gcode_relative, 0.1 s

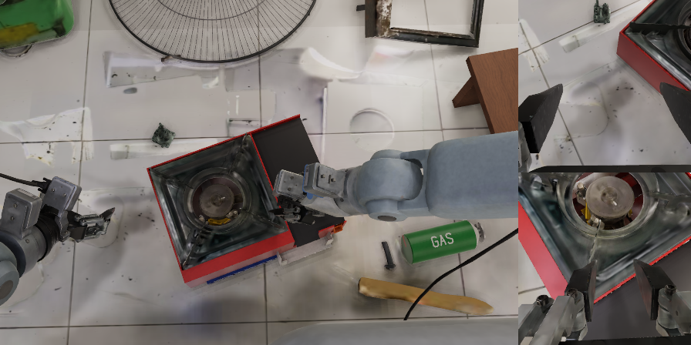R 358 29 171, 14 53 -84, 98 -19 4, 34. L 353 355 226, 53 -24 -82, -42 -91 -1, 81. Camera 105 62 1183, 30 -1 -96, -2 -100 0

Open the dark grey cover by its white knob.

T1 G91 G1 X4.3 Y-2.6 Z0.6 A-2.8 B0.3 C3.0 S33.9
T2 G91 G1 X0.0 Y0.0 Z0.0 A0.0 B0.0 C0.0 S80.1
